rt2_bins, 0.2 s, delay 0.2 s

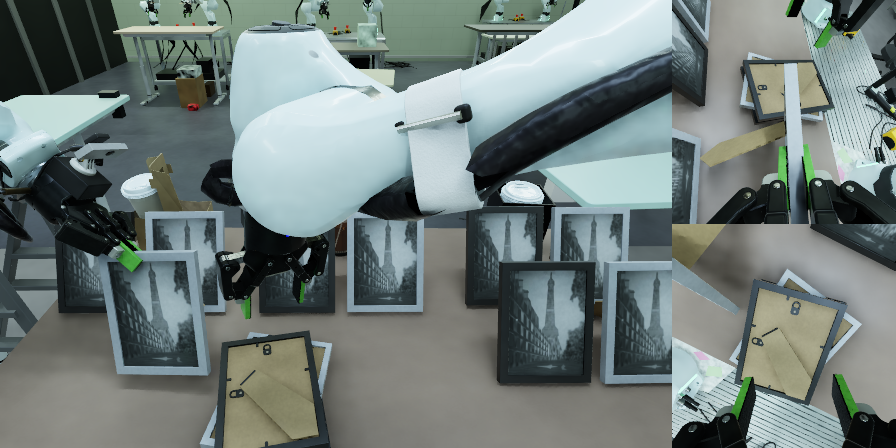R 322 133 184, 4 12 -99, 47 -88 -9, 72. L 390 347 207, -32 -74 -59, -91 7 41, 15. Camera -68 47 565, 84 0 -54, 0 -100 0

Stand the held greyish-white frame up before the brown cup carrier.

0 114 129 111 121 130 154 49 130 129 123 129 129 128 255
